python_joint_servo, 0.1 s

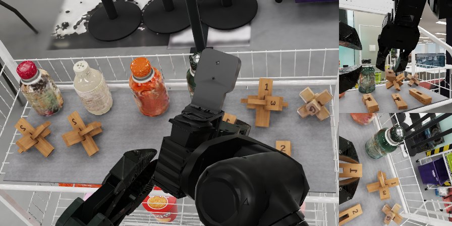R joints -22 -17 32 -97 -75 34 -69, 581 -115 103, 69 -9 -71, -27 -95 -15, 24. L joints -22 38 -79 -110 -50 42 15, 478 -11 147, 86 -50 -3, -2 2 -100, 27. Camera 151 -202 733, 56 24 -79, 14 -97 -19
right.servo_j([-0.388, -0.294, 0.558, -1.689, -1.308, 0.593, -1.196])
right.gripper.move(0.024)
left.servo_j([-0.384, 0.667, -1.386, -1.912, -0.871, 0.735, 0.262])
left.gripper.move(0.027)

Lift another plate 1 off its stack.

right.servo_j([-0.371, -0.280, 0.569, -1.745, -1.310, 0.516, -1.235])
right.gripper.move(0.000)
left.servo_j([-0.382, 0.565, -1.457, -1.794, -1.024, 0.860, 0.273])
left.gripper.move(0.028)
